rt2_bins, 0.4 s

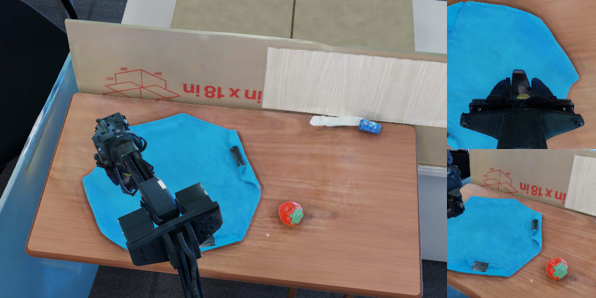R 276 178 60, 1 0 -100, 14 99 0, 26. Camera -196 -40 965, 52 6 -85, 12 -99 0

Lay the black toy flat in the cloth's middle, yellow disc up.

0 142 90 118 127 128 149 255
